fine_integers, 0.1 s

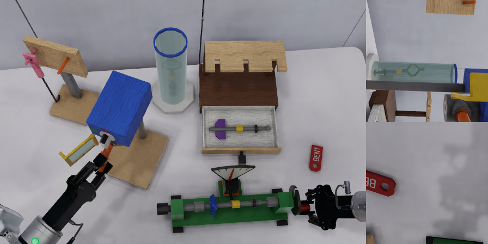R 275 -247 53, 20 49 -85, -98 3 -21, 16. L 362 165 203, 74 -67 3, 5 9 99, 32. Camera 133 33 914, 39 -4 -92, -9 -100 0
27508,-24696,5302,-18730,18229,2822,1571,36214,16462,20295,14046,7058,5813,3191

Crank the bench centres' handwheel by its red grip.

26832,-24641,5908,-18705,18236,2859,976,36207,16447,20298,14056,7037,5810,2128
